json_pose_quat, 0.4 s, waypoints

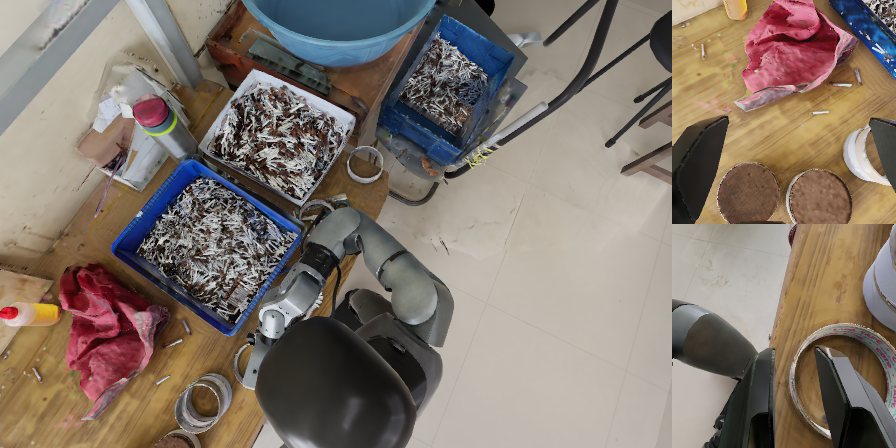R 116 113 62, -33 63 -70, 89 46 -1, 21. L 214 365 205, 71 -34 -62, -39 -92 5, 82. Camera 92 -36 794, 16 -20 -97, -75 -66 1
{"right": {"position": [0.116, 0.113, 0.062], "rotation": [0.332, -0.480, -0.787, -0.197], "gripper": 0.021}, "left": {"position": [0.214, 0.365, 0.205], "rotation": [0.108, 0.883, -0.171, 0.424], "gripper": 0.082}}

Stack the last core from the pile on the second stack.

{"right": {"position": [0.136, 0.082, 0.100], "rotation": [0.326, -0.516, -0.761, -0.218], "gripper": 0.022}, "left": {"position": [0.215, 0.364, 0.205], "rotation": [0.108, 0.883, -0.172, 0.424]}}
